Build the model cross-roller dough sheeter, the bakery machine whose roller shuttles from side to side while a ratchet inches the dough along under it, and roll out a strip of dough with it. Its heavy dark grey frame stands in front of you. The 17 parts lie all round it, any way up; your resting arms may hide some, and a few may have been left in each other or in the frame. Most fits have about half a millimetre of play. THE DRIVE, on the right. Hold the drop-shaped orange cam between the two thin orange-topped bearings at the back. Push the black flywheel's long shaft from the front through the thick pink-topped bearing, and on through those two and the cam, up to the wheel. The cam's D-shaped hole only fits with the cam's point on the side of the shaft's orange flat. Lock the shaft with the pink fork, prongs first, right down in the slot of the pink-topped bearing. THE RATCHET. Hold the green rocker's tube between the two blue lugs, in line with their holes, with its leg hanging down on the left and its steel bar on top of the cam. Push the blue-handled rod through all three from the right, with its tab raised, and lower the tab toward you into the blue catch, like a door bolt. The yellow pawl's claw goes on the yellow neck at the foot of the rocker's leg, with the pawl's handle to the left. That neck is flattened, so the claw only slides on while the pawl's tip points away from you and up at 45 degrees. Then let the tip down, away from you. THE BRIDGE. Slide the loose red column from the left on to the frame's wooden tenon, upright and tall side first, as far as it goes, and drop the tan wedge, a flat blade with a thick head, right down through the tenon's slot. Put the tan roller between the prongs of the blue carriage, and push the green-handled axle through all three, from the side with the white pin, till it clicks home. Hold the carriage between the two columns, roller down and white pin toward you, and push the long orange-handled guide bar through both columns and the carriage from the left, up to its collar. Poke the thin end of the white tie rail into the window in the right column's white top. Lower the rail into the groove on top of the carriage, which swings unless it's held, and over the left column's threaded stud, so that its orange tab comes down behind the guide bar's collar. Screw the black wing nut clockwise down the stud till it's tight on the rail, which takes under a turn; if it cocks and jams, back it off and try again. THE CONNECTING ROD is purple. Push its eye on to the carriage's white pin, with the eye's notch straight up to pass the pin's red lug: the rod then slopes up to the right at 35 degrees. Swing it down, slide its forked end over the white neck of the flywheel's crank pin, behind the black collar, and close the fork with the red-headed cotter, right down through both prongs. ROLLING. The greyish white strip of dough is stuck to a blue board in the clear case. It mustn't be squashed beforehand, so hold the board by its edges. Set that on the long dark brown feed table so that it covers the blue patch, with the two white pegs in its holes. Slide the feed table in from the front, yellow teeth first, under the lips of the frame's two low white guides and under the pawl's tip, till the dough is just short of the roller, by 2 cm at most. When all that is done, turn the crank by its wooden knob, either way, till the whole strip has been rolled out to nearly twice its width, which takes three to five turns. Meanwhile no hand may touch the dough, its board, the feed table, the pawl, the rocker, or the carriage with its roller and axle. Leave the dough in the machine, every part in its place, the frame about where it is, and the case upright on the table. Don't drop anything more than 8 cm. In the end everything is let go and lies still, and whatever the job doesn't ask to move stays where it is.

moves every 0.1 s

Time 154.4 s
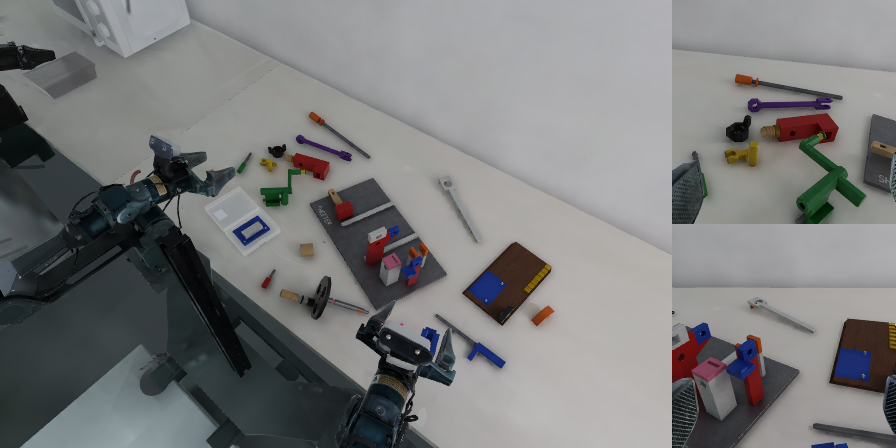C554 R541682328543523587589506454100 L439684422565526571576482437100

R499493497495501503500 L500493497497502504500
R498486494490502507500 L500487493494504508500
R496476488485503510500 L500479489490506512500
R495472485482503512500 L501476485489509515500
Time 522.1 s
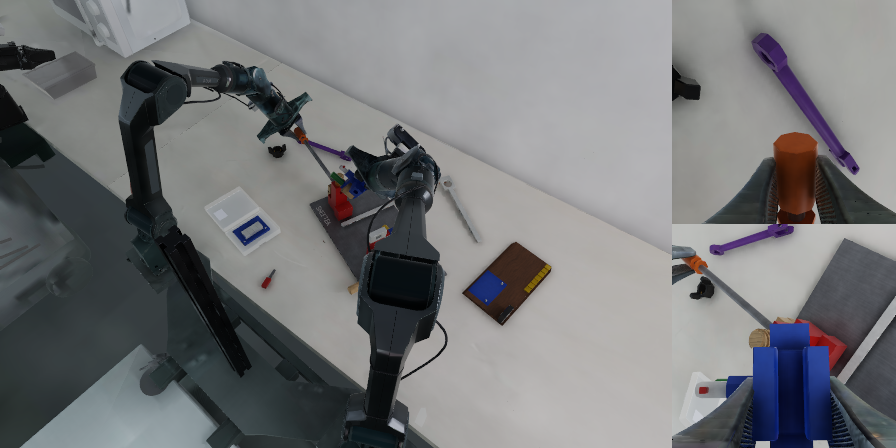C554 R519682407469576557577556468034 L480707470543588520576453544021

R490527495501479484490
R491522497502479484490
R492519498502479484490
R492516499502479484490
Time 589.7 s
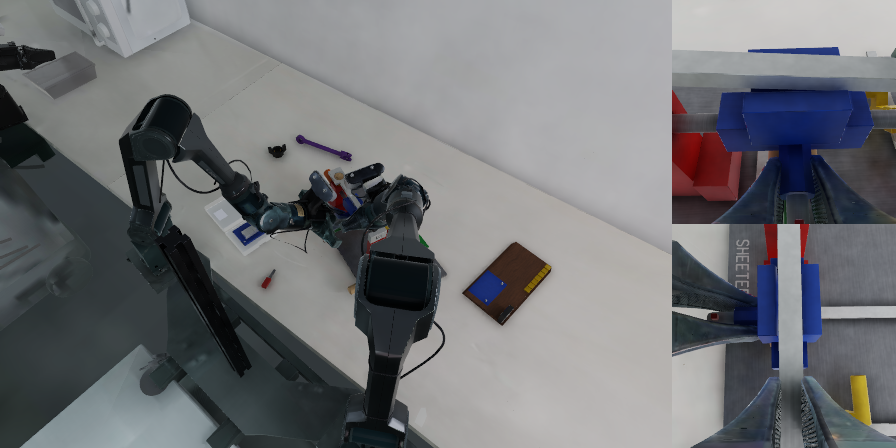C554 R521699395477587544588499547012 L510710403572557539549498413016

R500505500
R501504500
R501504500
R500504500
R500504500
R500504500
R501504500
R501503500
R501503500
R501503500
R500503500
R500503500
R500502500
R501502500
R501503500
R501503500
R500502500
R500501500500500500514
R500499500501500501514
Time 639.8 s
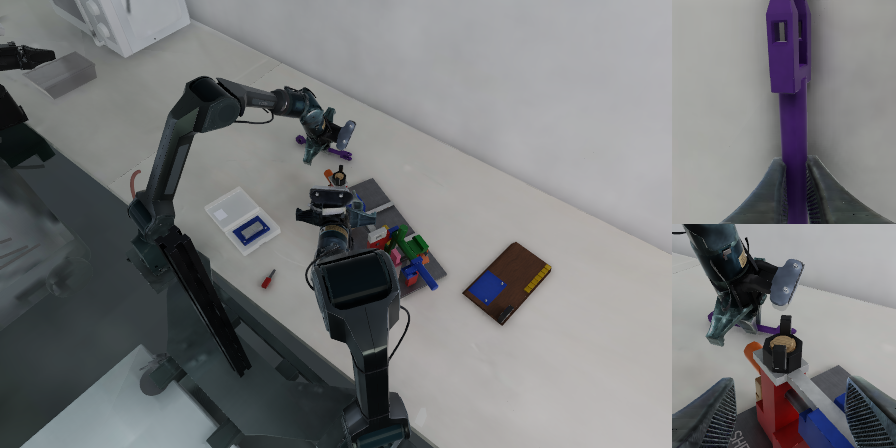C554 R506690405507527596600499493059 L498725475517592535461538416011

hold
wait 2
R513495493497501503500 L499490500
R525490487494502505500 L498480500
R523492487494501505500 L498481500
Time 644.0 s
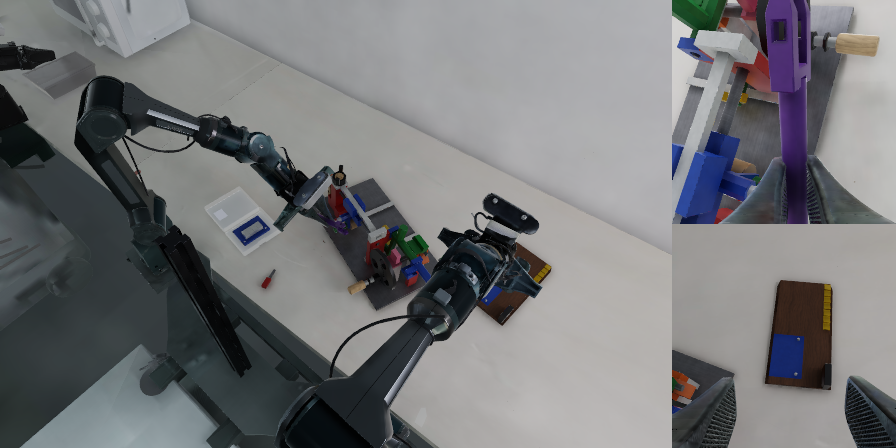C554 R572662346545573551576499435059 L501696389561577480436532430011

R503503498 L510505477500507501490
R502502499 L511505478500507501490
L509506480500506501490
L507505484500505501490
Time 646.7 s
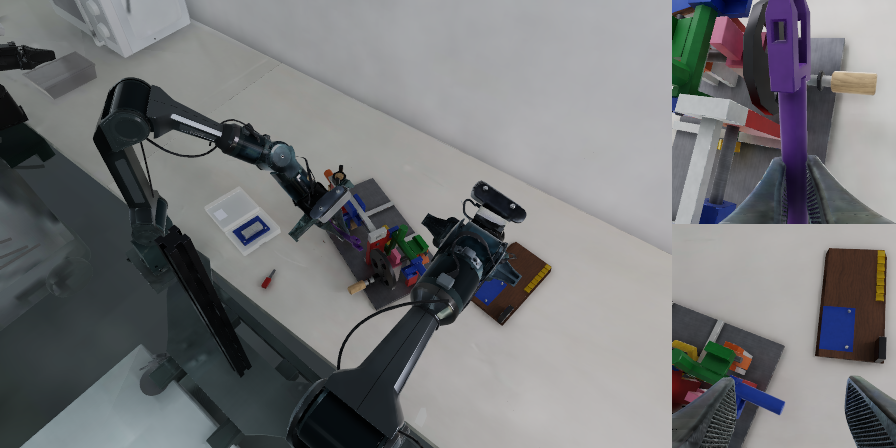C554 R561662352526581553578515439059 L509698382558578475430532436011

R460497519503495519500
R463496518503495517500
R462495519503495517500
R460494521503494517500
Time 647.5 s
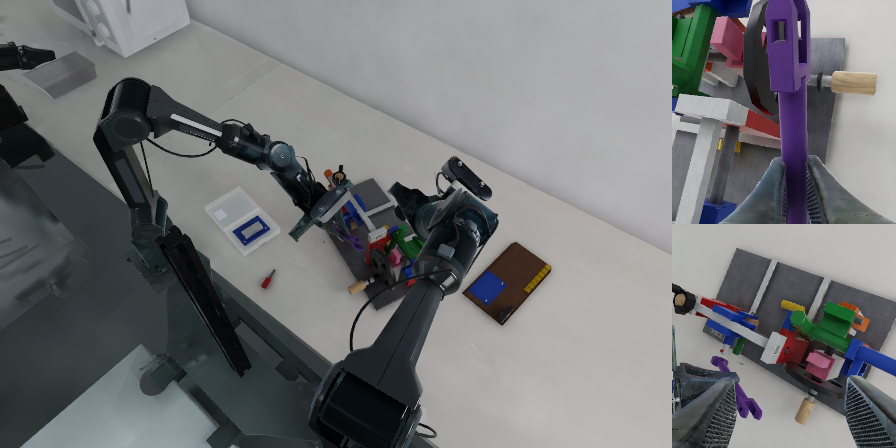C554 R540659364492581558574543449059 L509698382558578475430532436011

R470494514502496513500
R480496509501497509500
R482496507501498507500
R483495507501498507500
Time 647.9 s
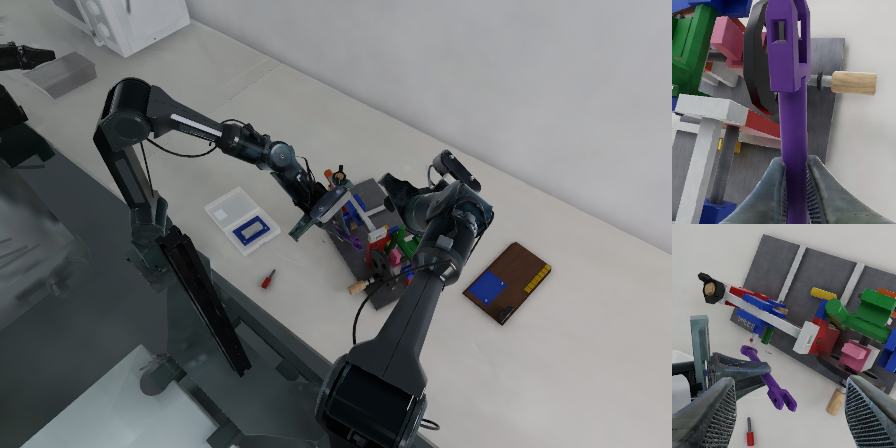C554 R535658367484580559572550452059 L509698382558578475430532436011

R482495507501498507500
R484496506501498507500
R485496505500498506500
R485496505500498506500
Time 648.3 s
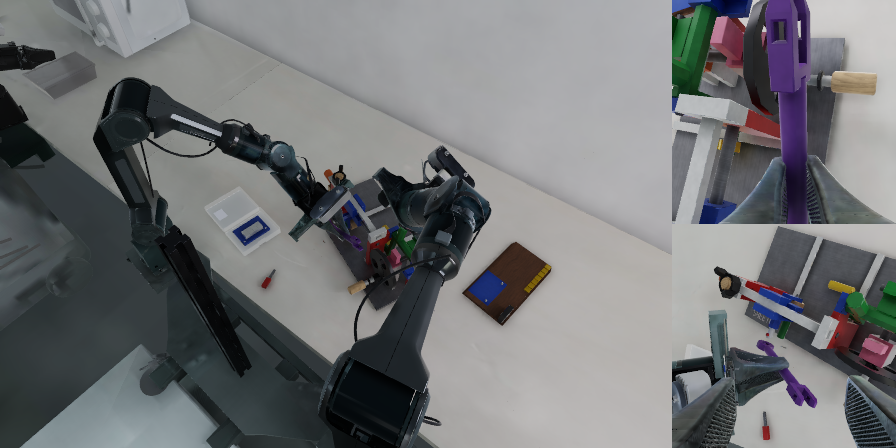C554 R531657369479578559570554453059 L509698382558578475430532436011

R485496505500498505500
R486496504501498505500
R489497503501498504500
R492498502500499503500
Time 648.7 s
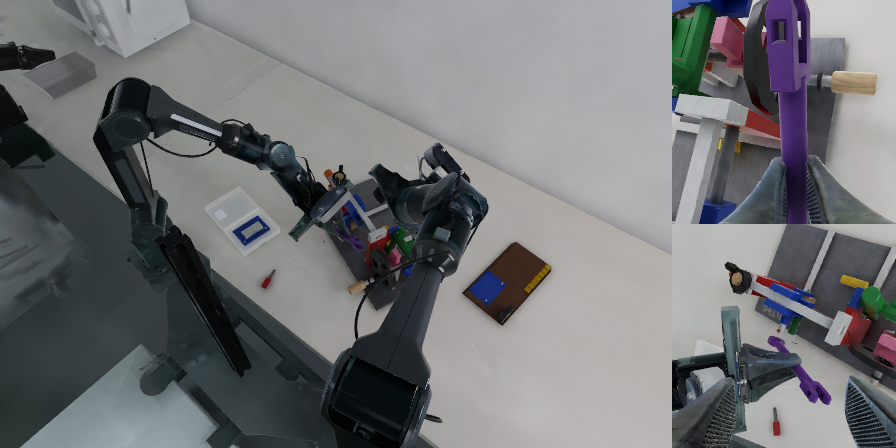C554 R529657370477578559569556454059 L509698382558578475430532436011

R493498501
R493498500
R494499500
R495499500
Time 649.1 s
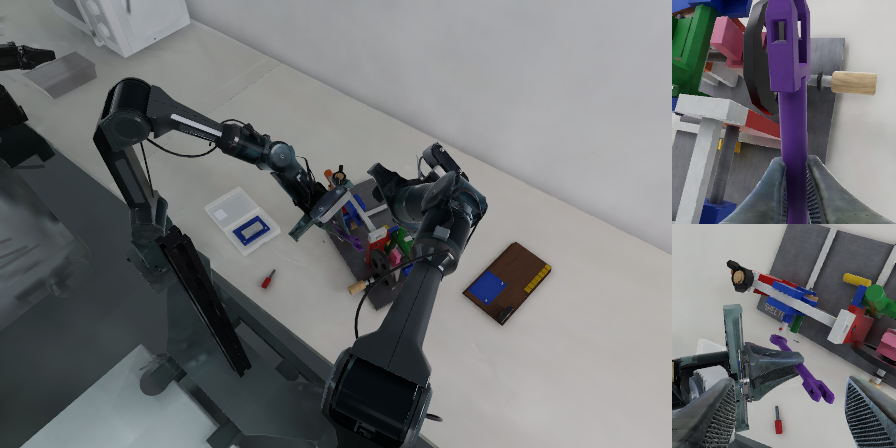C554 R529657370476578558569556454059 L509698382558578475430532436011

R496499500
R497499500
R498499500
hold
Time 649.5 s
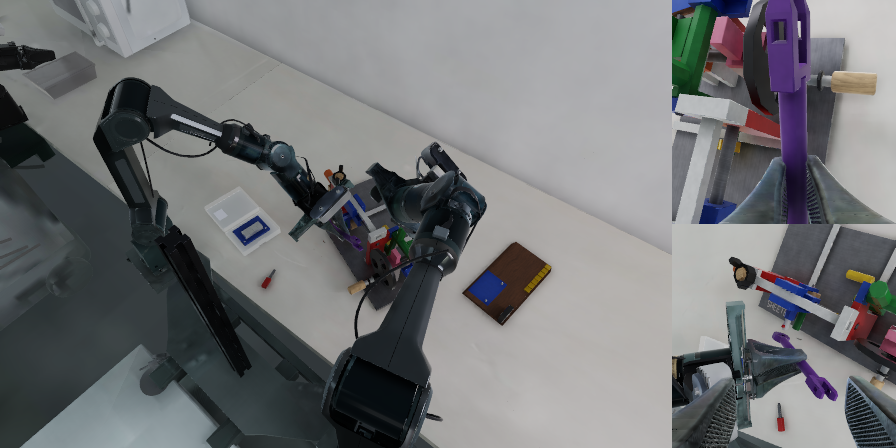C554 R528656370475577558568557454059 L509698382558578475430532436011

hold
hold
L501501502499502501490
L501501503498504501490
L501501502498504501490
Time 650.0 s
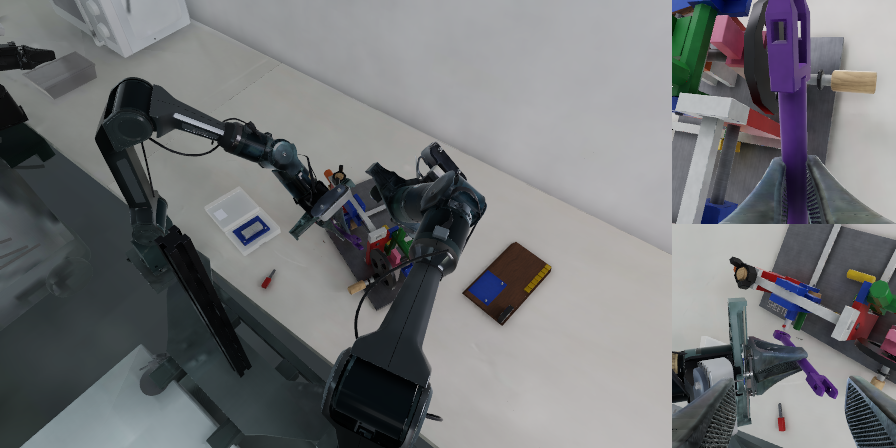C554 R528656370475577558568557454059 L510698383557578473428530437011

hold
L503500500
L505500501
L506500502
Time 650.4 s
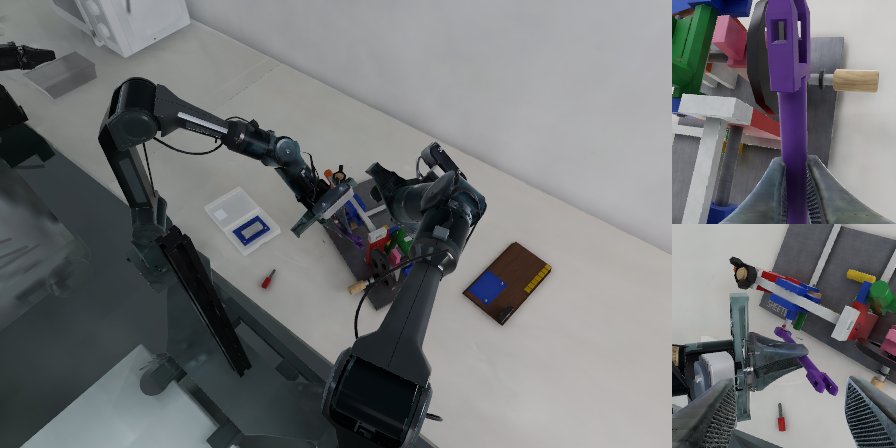C554 R528656370475577558568557454059 L511698383556578472427530438011

L506501502
L507501502
L507500503
L506500502
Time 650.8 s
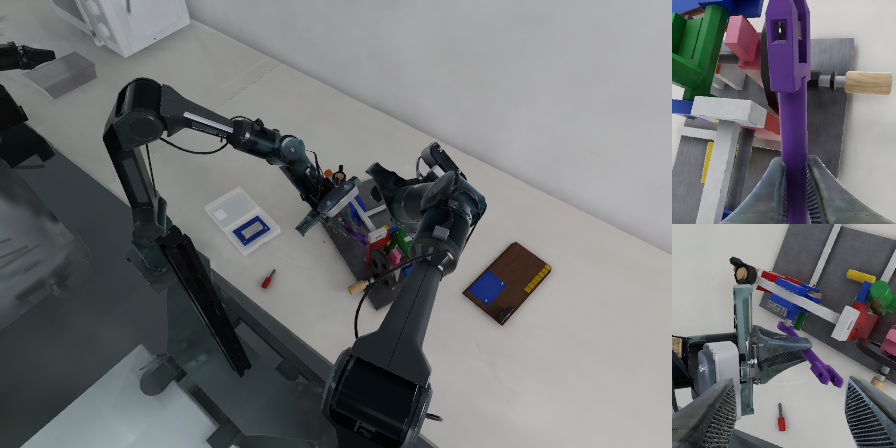C554 R528656370475577558568557454059 L513698384556577471428530438011

L506500503
L506501503
L506500503
L504500501
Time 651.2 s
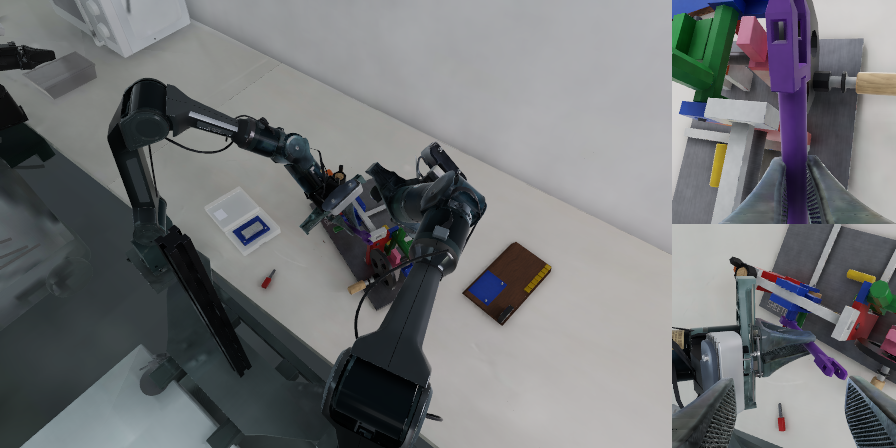C554 R528656370475577558568557454059 L515698385556578471427529438011

hold
hold
hold
hold
L501504499506500503490
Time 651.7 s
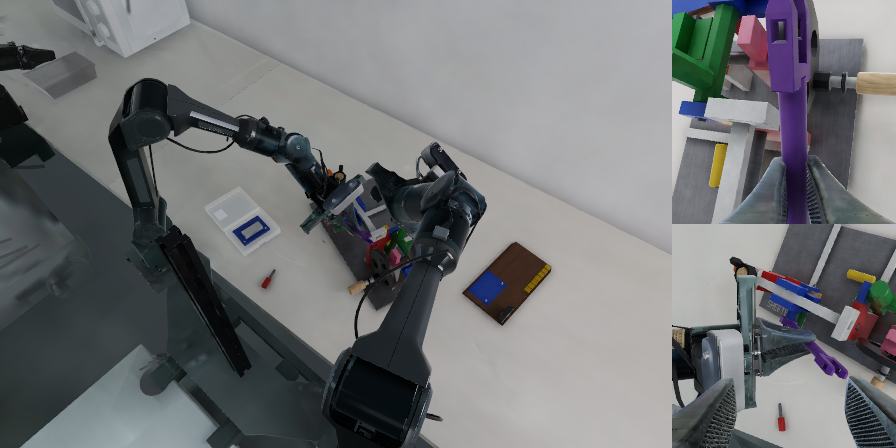C554 R528656370475577558568557454059 L515698385556578471427529438011

L500507497511499505490
L500510496515500508490
L501512497517499508490
L502512499517499508490
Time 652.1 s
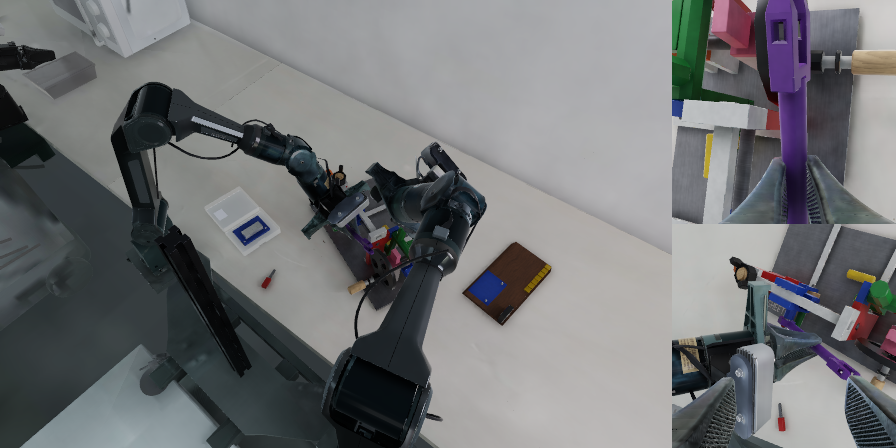C554 R528656370475577558568557454059 L515701385548586484424531443011

L501513499517499508490
L500513499516499508490
L499513499516499508490
L498513500516499509490
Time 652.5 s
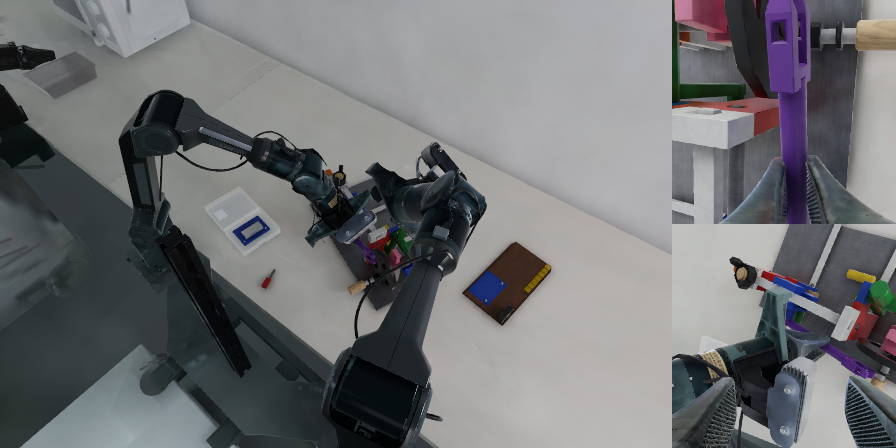C554 R528656370475577558568557454059 L516705384540592500422534448011

L497514501517500509490
L496514502517500509490
L496514503517500509490
L496513503516499509490
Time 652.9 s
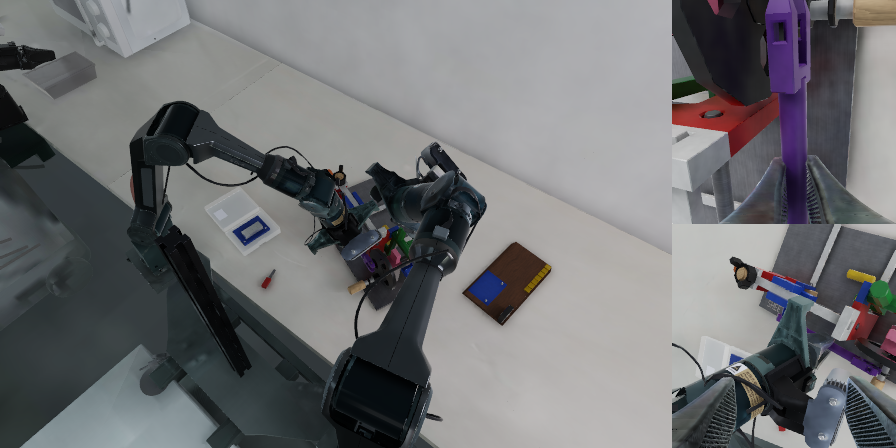C554 R528656370475577558568557454059 L516710385531593517418536455011

L496512503515499508490
L496510504512500507490
L496509504511500506490
L495509505511500507490
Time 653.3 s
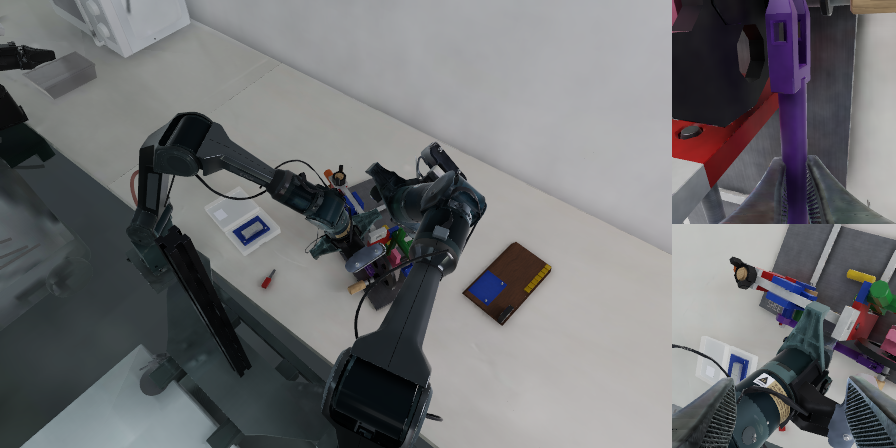C554 R528656370475577558568557454059 L516713385525592529416536459011

L495510505512500507490
L495507505509500505490
L495505504506500503490
L496502503503500502490
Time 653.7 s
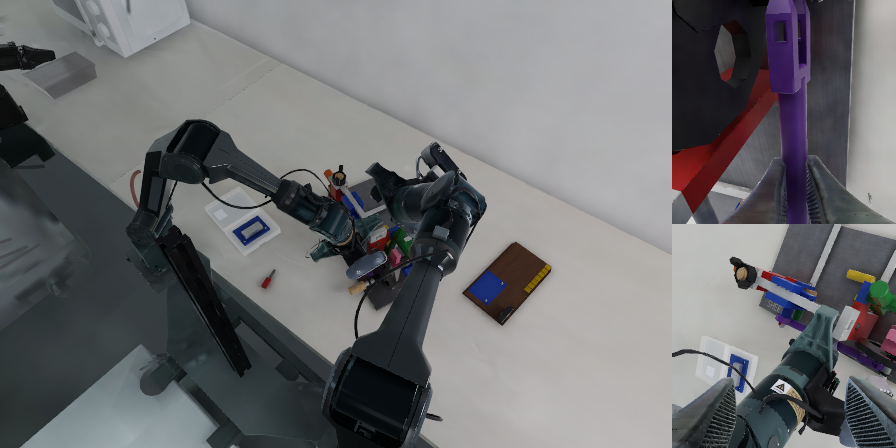C554 R528656370475577558568557454059 L515714386522591536415536462011

L496502503
L497501502
L497501502
L497501501
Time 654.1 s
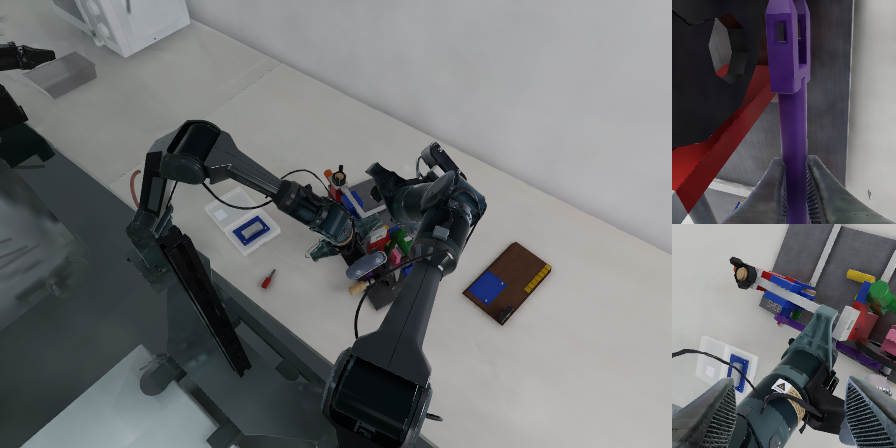C554 R528656370475577558568557454059 L515715386521591537414535462011

L498501501
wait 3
L500501498501501501490
L501501496502501501490
L502501494503501501490
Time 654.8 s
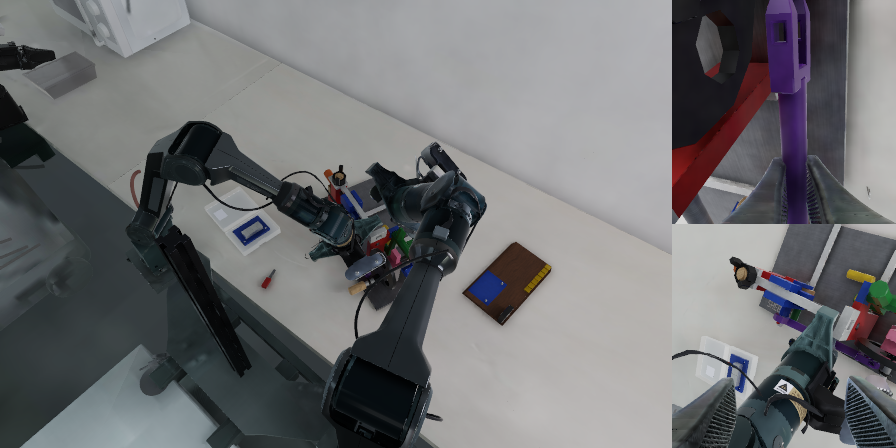C554 R528656370475577558568557454059 L514715386520590539413534464011

L504500493502501500490
L505499493
L505498494
L505497494
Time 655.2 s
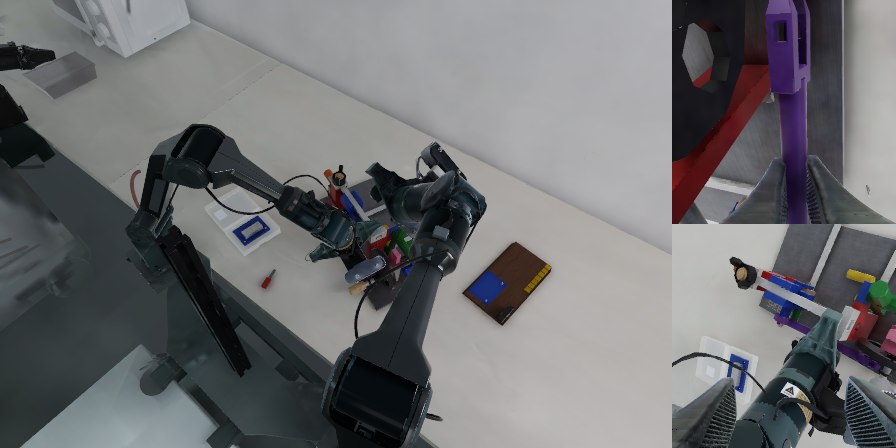C554 R528656370475577558568557454059 L514716386518589541413534465011

L504497494
L504497494
L504498495
L503499496
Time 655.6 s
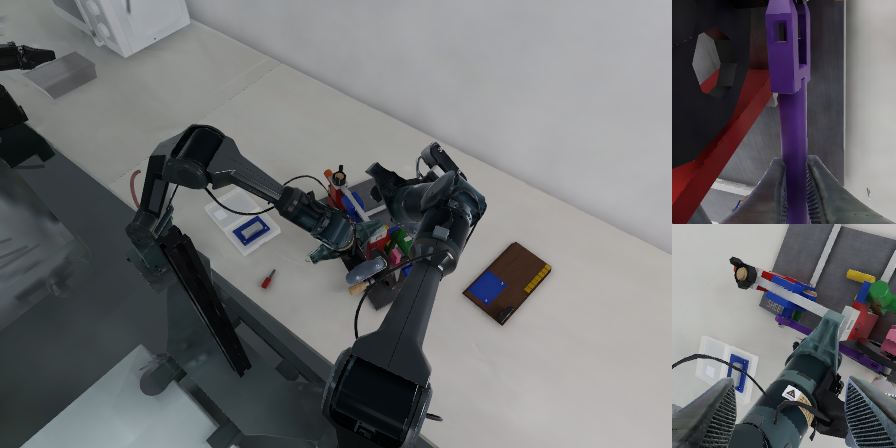C554 R528656370475577558568557454059 L515715385519589541413535465011

L502499497
L502499498
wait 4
L501501499
L502501497501500500490
L503501495
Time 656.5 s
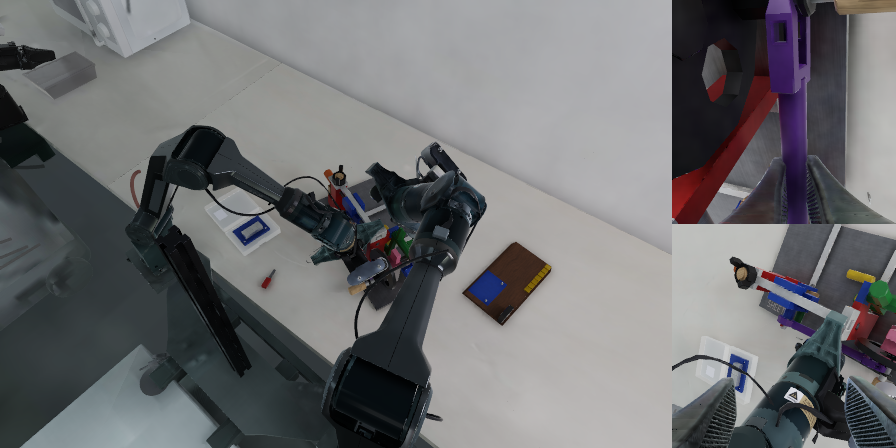C554 R528656370475577558568557454059 L516715384520589540413535465011

L503501495502500501490
L502502496
L502502496
L503501495503500501490
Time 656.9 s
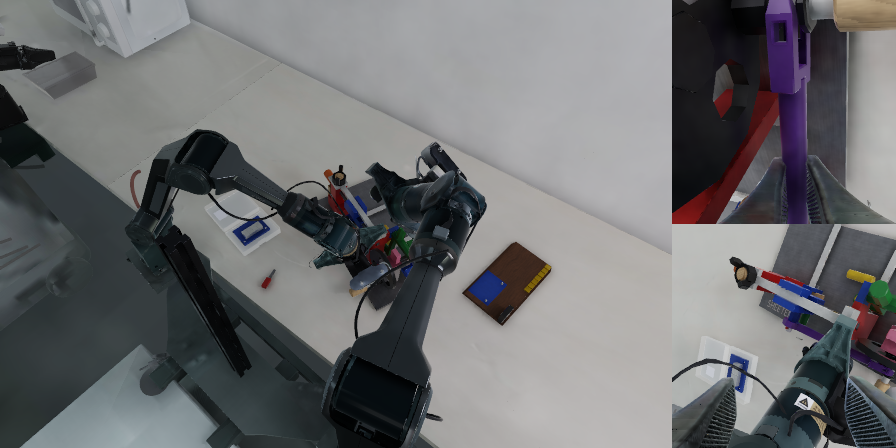C554 R528656370475577558568557454059 L517716382520589541413535465011

L503502494503500502490
L502501495
L502501496
L502501496502500501490
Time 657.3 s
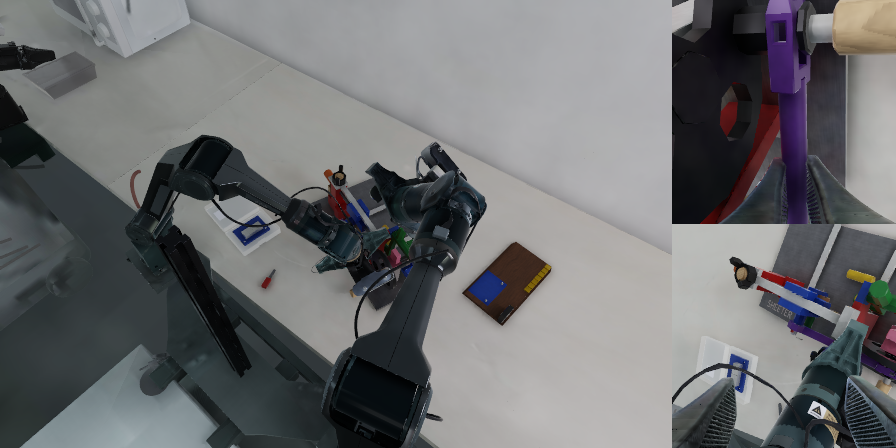C554 R528656370475577558568557454059 L518716380519589542413535466011

L502502496
L502501496502500501490
L502501495
L502501497
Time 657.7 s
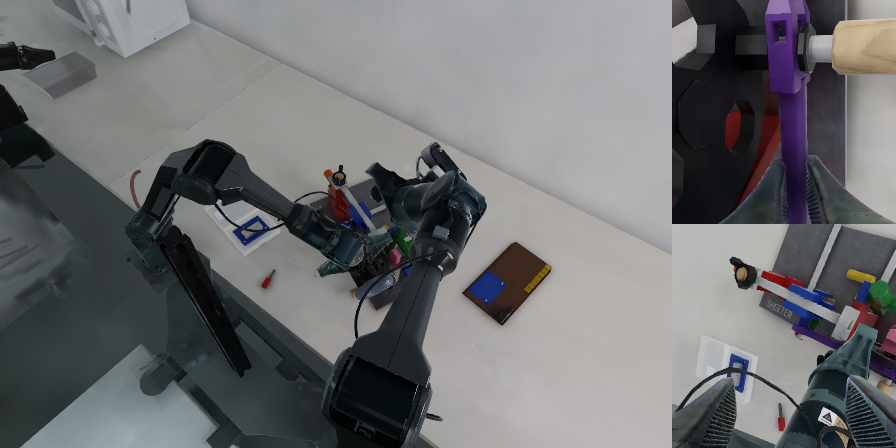C554 R528656370475577558568557454059 L519716378518588543413535466011

hold
hold
hold
hold
L500500501500500501514
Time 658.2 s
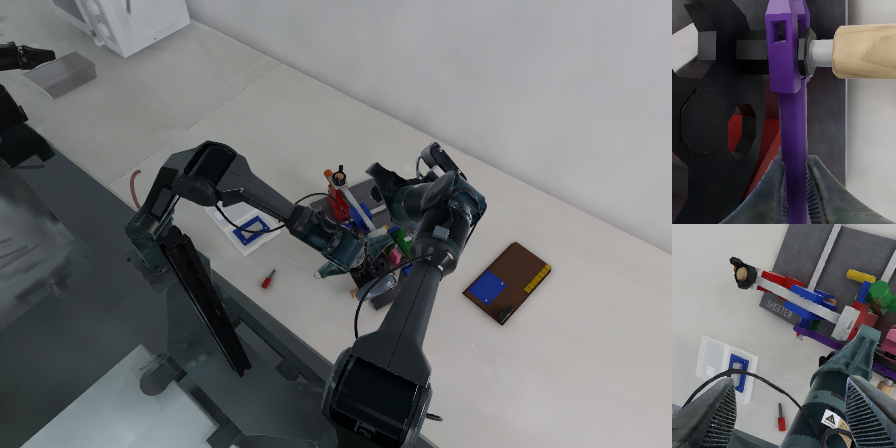C554 R528656370475577558568557454059 L519716378518588544413535466012

L500499501499500501509
L500499501499501501506
L498500501
L498500502
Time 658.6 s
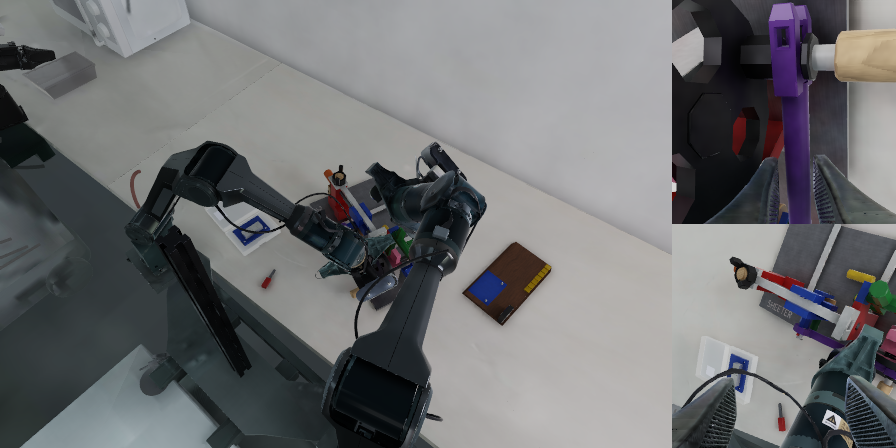C554 R528656370475577558568557454059 L520716377519588543412534467020

L498500502
L498500502
L499500502
L499500503
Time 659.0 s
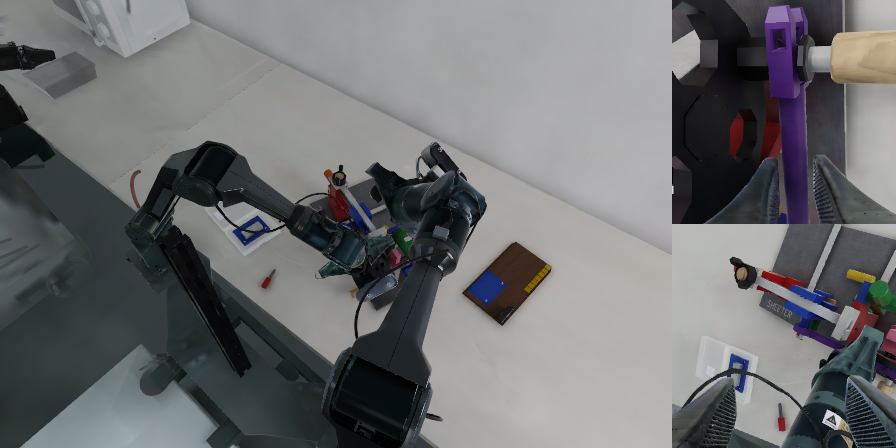C554 R528656370475577558568557454059 L520716377518589543412534467020

L499500503
hold
hold
hold
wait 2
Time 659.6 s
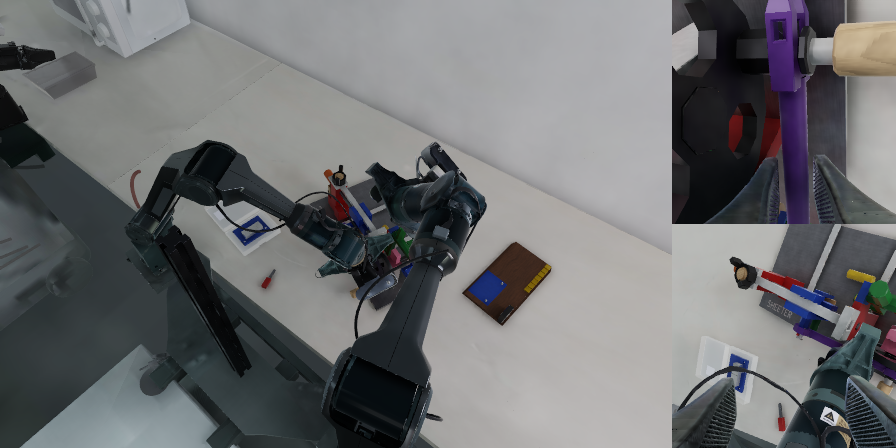C554 R528656370475577558568557454059 L519716378518589543412534467020

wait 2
L498489494
L495479489
L493471483499501499500
L493467479499503499500
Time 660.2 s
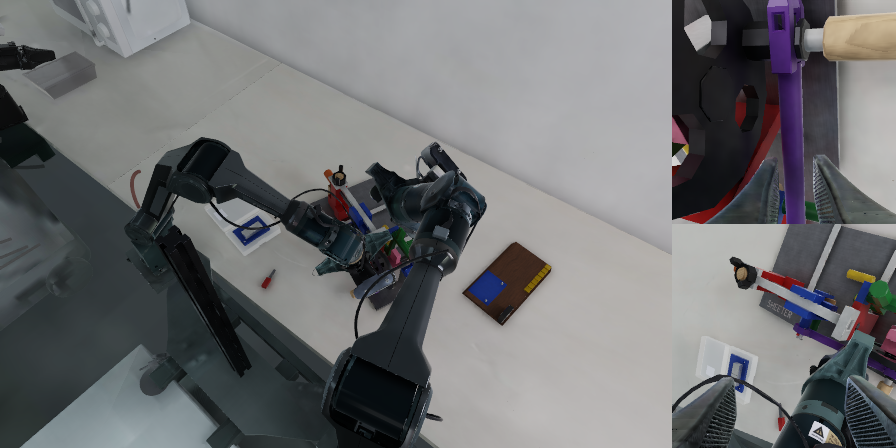C554 R528656370475577558568557454059 L518710375518589542412534466020

L487477485496508502500
L482487491495512505500
L483496496495512506500
L486502499496510505500
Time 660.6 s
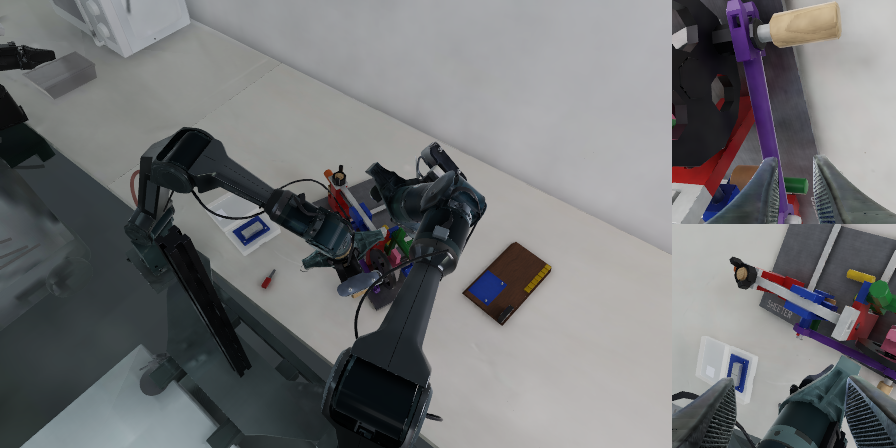C554 R528656370475577558568557454059 L512705373517592537407527475020

L490503500496508504500
L491503501497507503500
L493503500497506502500
L494503499497506501500
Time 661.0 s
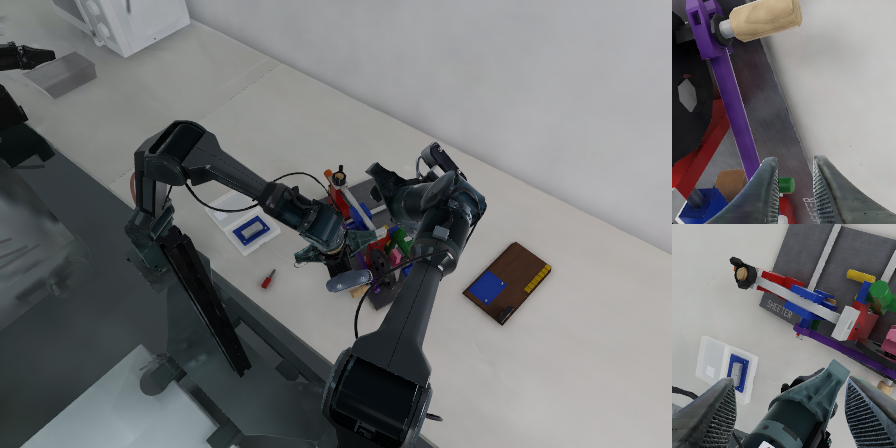C554 R528656370475577558568557454059 L508706374515593533405523480020

L494503499498505501500
L494503499498505502500
L496502499498504501500
L499501499498503500500
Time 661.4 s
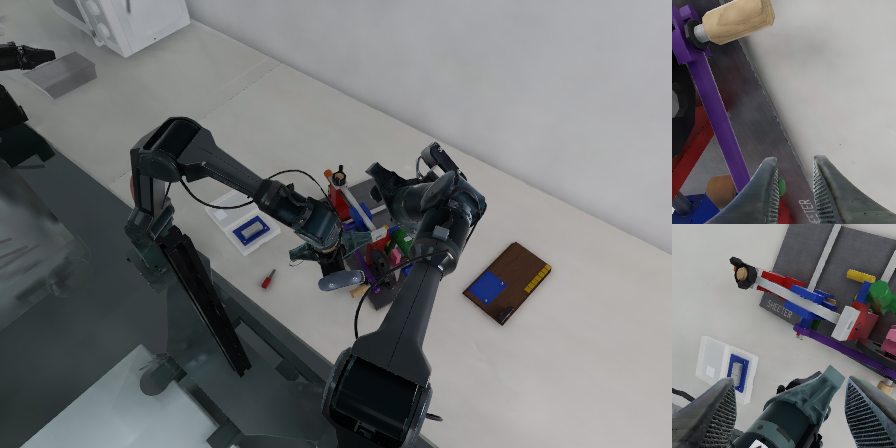C554 R528656370475577558568557454059 L505707374515594530403520485020

hold
L502501499
L502501499
L502501499
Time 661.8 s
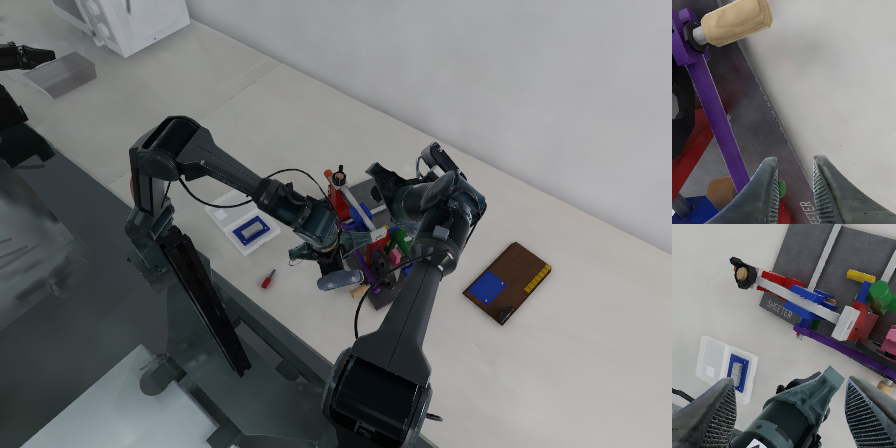C554 R528656370475577558568557454059 L506707374515594530403520485020

L502500499
hold
hold
hold
L486504501498507503509
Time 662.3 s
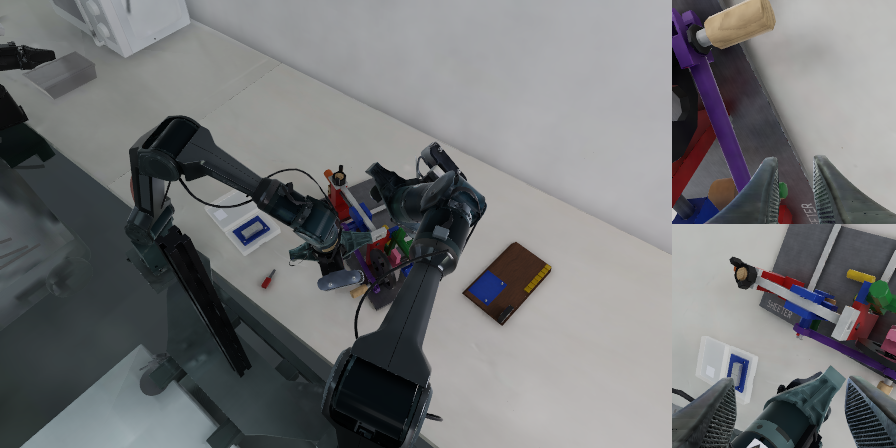C554 R528656370475577558568557454059 L505707373516594529403520486022

L473507502495514506509
L461510502494519508506
L458510500493521508500
L472507499496514505500
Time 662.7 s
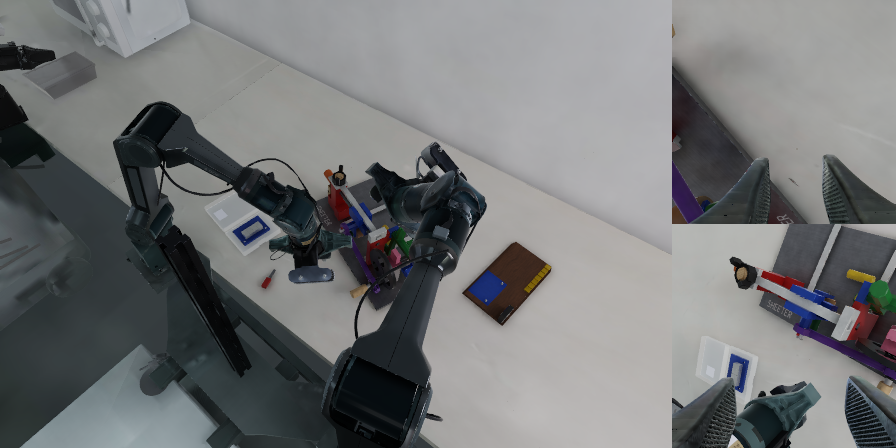C554 R528656370475577558568557454059 L493709375512597520401512503029

L472506498496515505500
L468506497495516505500
L472505498496514505500
L472505499497513505500
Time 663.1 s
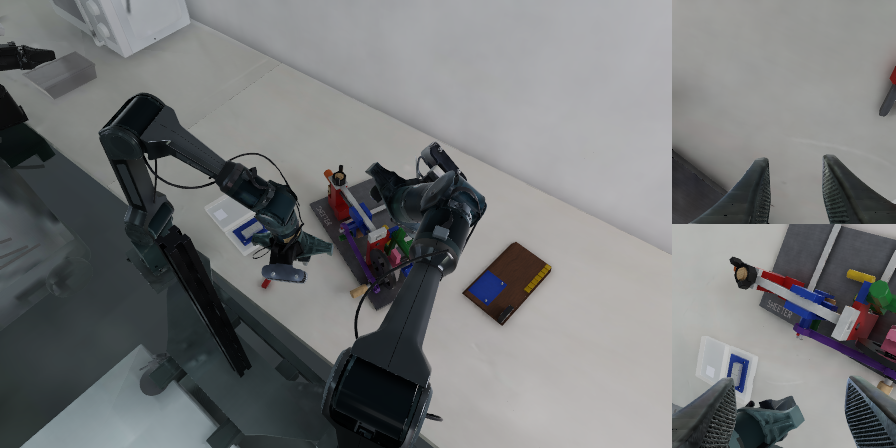C554 R528656370475577558568557454059 L484711374509599513402507519029

L473505500497511505500
L472505500497511505500
L477504500497509504500
L481503500498507503500
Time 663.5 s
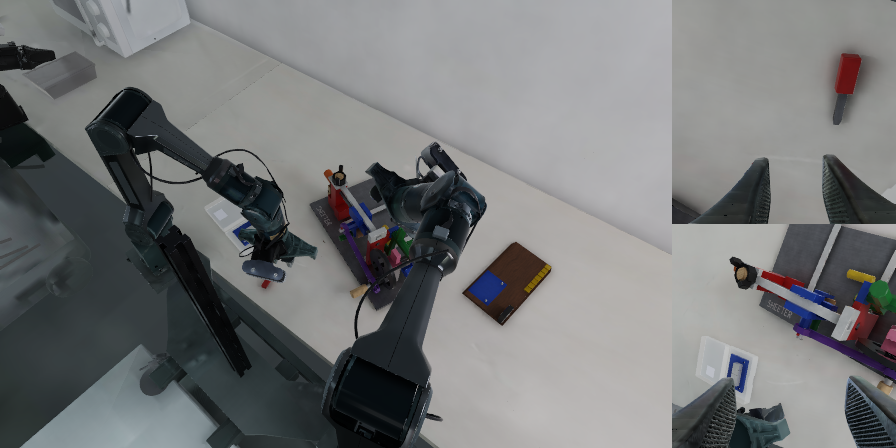C554 R528656370475577558568557454059 L476712374506599509405503530029

L484503501498506503500
L486503501499505503500
L488503501499504503500
L489502501499503502500
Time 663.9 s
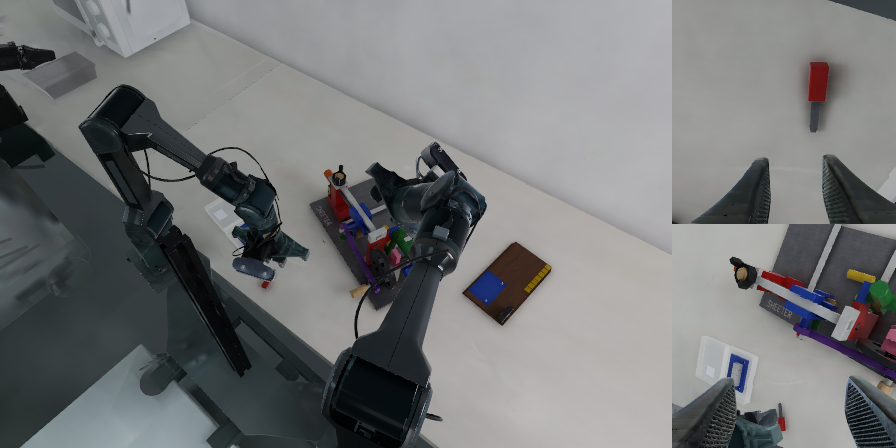C554 R528656370475577558568557454059 L472713374504600507406501535029

L489502501499503502500
L489502501499503502500
L490502501499503502500
L493502501
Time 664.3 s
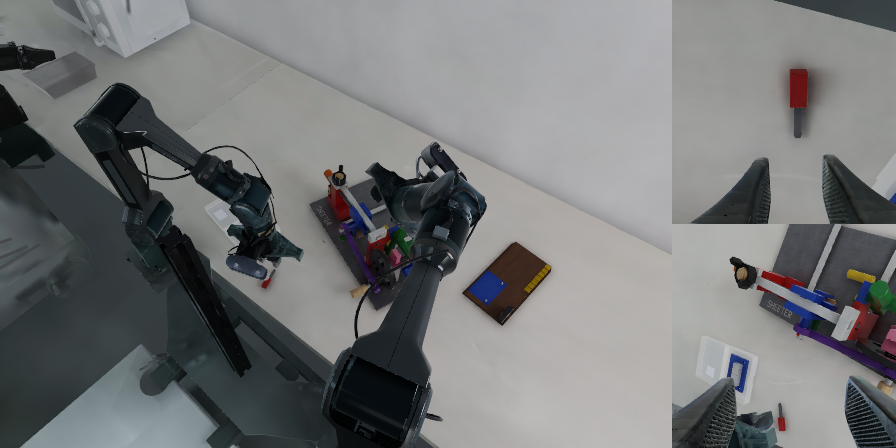C554 R528656370475577558568557454059 L469713374503600505407501538029

L496502500
L498501500
hold
L498501500
L498501500
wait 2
L499511502
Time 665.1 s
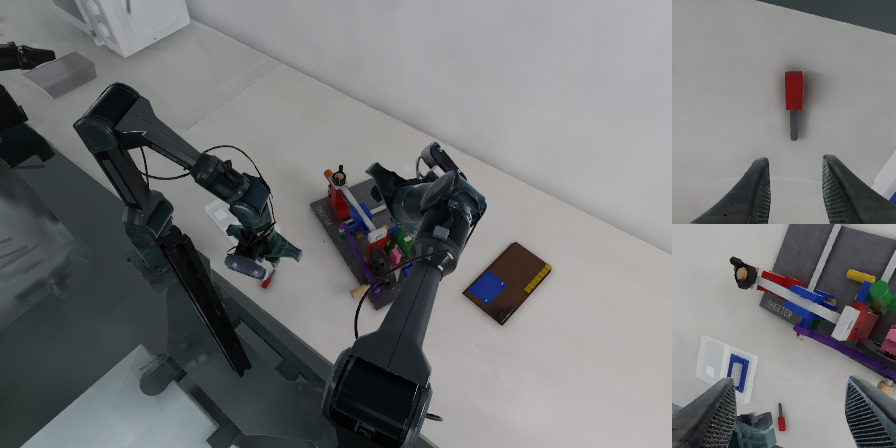C554 R528656370475577558568557454059 L468713374502600505408500538029

L500521503
L501519502
L501520502500501501500
L501519503
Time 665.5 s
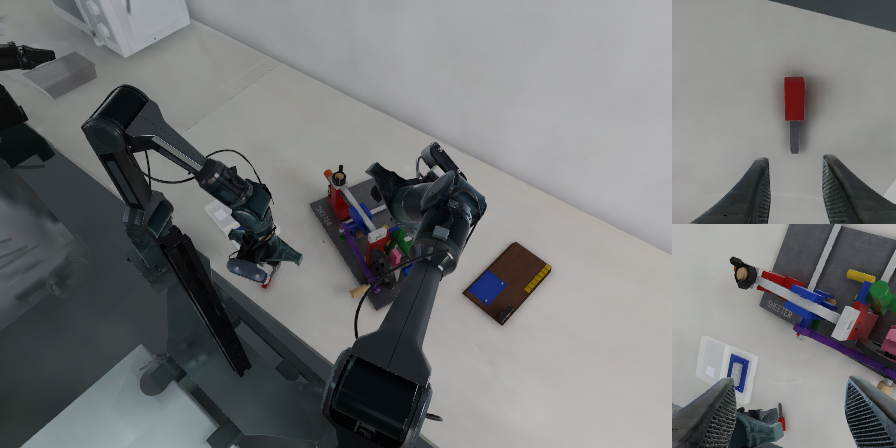C554 R528656370475577558568557454059 L468719375502600505408500538029

L501519503
L501517502
L501515501
L500513501
